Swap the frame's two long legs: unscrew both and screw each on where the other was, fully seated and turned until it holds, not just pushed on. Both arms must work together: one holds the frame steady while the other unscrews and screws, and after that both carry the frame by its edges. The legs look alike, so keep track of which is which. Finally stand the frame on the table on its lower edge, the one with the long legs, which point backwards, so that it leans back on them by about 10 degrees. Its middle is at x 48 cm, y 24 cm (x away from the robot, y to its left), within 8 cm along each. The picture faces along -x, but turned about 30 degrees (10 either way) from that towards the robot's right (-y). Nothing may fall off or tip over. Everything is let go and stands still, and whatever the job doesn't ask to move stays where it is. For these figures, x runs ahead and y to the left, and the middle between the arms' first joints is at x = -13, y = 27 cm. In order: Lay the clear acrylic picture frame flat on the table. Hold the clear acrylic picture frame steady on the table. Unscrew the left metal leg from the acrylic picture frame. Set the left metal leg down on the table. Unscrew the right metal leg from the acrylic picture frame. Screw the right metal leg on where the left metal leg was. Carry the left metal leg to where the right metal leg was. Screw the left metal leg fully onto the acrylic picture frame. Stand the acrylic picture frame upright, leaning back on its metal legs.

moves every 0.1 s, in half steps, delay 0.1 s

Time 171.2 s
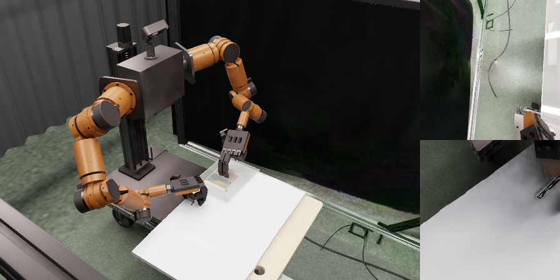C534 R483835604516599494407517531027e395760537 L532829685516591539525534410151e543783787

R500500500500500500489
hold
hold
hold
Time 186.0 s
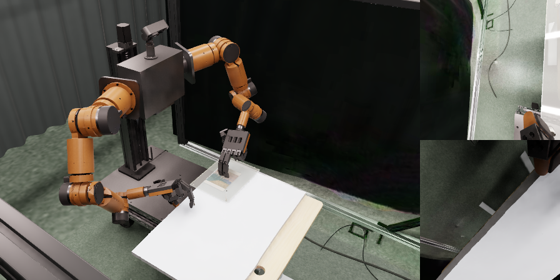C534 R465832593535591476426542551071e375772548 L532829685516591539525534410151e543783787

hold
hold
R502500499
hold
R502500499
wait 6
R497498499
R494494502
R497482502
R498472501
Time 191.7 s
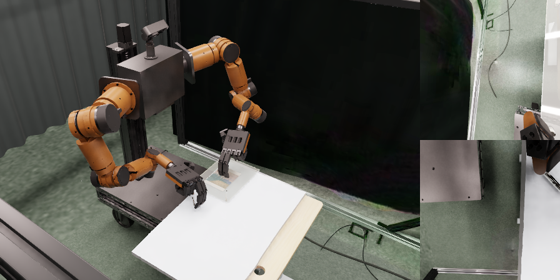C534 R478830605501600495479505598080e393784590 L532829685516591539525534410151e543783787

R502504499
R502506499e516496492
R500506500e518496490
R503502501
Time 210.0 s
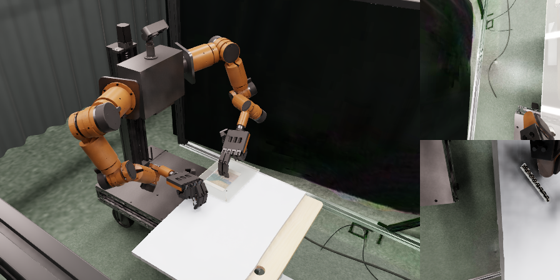C534 R486833598523595480486524596041e400782595 L532829685516591539525534410151e543783787

hold
R500502500
R500504500
hold
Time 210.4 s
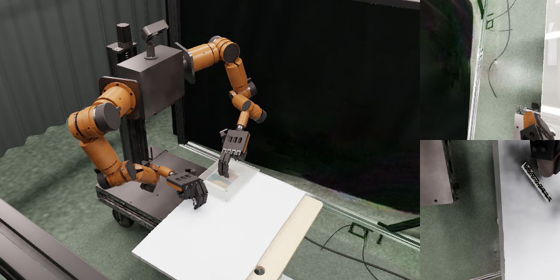C534 R486833598524595480486523596041e400782596 L532829685516591539525534410151e543783787

R500502500
R500504500
R500504500e511496505
R500504500e511496502
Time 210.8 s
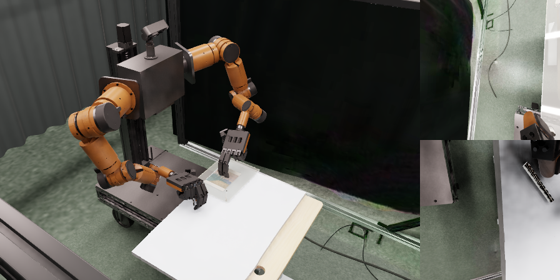C534 R485834598524595480486523596041e400782596 L532829685516591539525534410151e543783787

R500500500
R500500500
hold
R500500500
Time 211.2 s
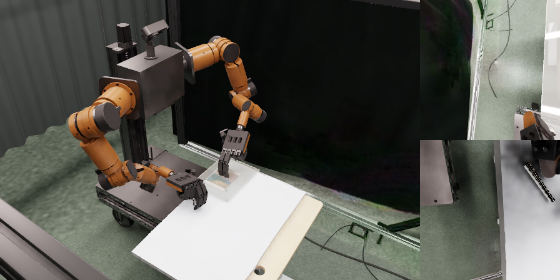C534 R485834598523595480486523596041e402782596 L532829685516591539525534410151e543783787

R500498500
hold
hold
hold
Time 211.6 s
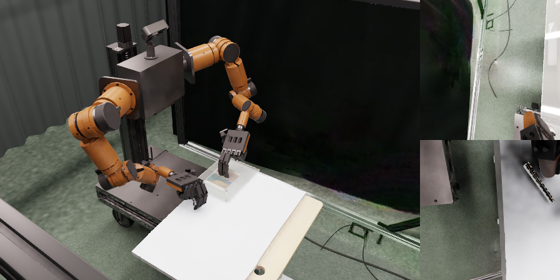C534 R485834598523595480486524596041e402782595 L532829685516591539525534410151e543783787

hold
R498498501
R496498501
R496500501
R496500501
R496498501
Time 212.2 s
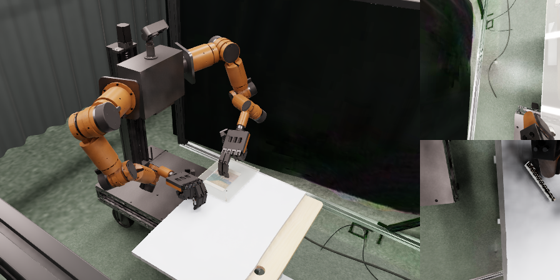C534 R485833598523595480486523596041e401782595 L532829685516591539525534410151e543783787

R496498501
R496500501
R494500499
R494500499
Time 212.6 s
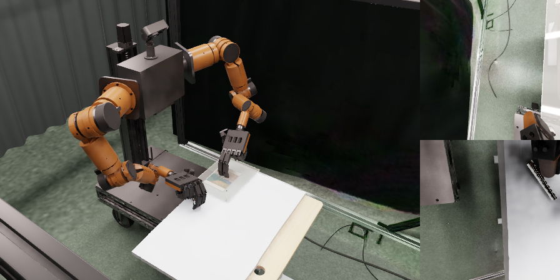C534 R484833598524595480486523596041e401782594 L532829685516591539525534410151e543783787

hold
R497500502500492500500
R495500503500486500500
R496500498500490500500
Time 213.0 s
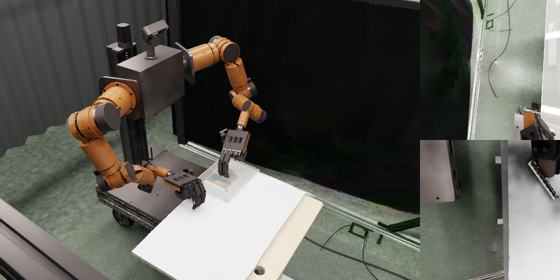C534 R483833598524595481482523595041e400782592 L532829685516591539525534410151e543783787

R496500498500490500500
R496500501500486500500
R496500498500490500500
R496500498500490500500
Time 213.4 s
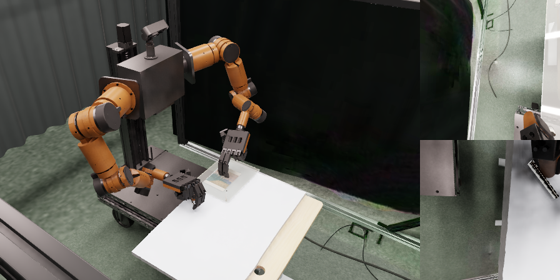C534 R482833598526595484473523594041e399782585 L532829685516591539525534410151e543783787

R496500501500484500500
R496500498498490501500
R496500498498490501500
R496500501500484500500
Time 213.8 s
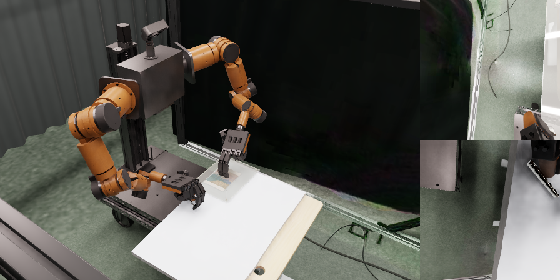C534 R482833598527595486465523591041e398782578 L532829685516591539525534410151e543783787

R496500498500490500500
R496498498500490500500
R496498501500486500500
R496500498500490500500
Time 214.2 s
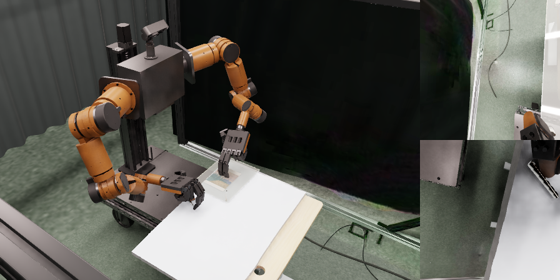C534 R481833598528595489456523587041e397781572 L532829685516591539525534410151e543783787

hold
hold
hold
hold
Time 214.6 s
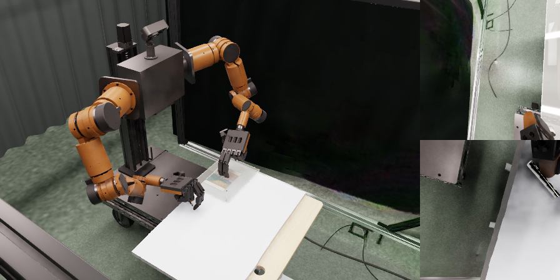C534 R481833598529595490453523585041e396780569 L532829685516591539525534410151e543783787

R497500499500492500500
R496500498500484500500
R497500495499488498500
R498500497499488498500
R496502498498484501500
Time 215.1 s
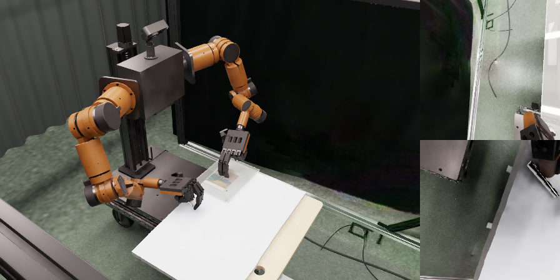C534 R480833598530595493446523581041e396778564 L532829685516591539525534410151e543783787

R497500495498490501500
R497500495500488500500
R496500498500484500500
R497500495500488500500
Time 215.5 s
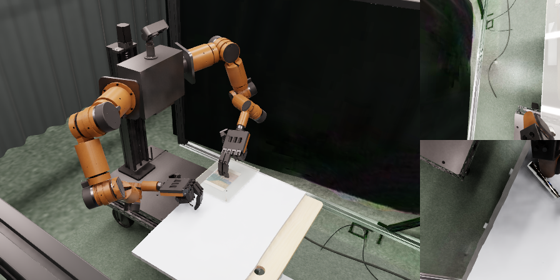C534 R479833598530595496437523574041e396776557 L532829685516591539525534410151e543783787

R497500495500488500500
R495500496498484501500
R498500497500488500500
R498500497500488500500
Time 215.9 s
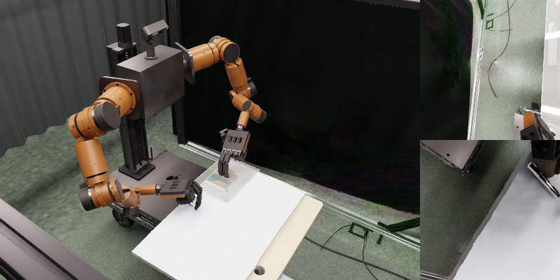C534 R479833598531595499430523567041e396772551 L532829685516591539525534410151e543783787

R496500498498484501500
R497500492497488499500
R498500494500488500500
R498500497500484500500
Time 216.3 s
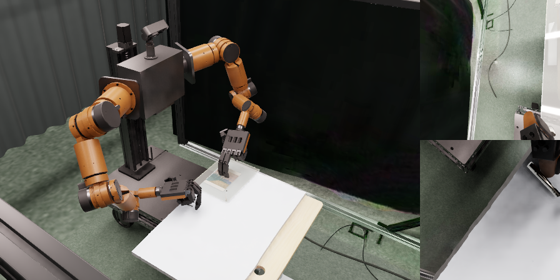C534 R478833597530595502423523560041e396769547 L532829685516591539525534410151e543783787

R497498495499488498500
R499500496
hold
hold
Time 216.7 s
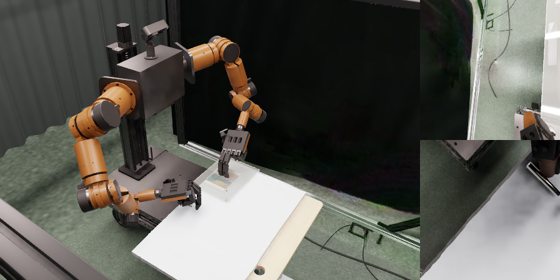C534 R478833597531595504420524554041e397767544 L532829685516591539525534410151e543783787

hold
R501498504
R503494508
R501488504501512509500
R498482501502524518500
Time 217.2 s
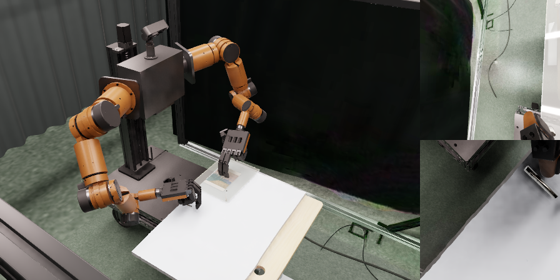C534 R478832597529596503420523556041e397767544 L532829685516591539525534410151e543783787

R497484502505524518500
R496488501504524517500
R493492500502526518500
R491498501504526517500
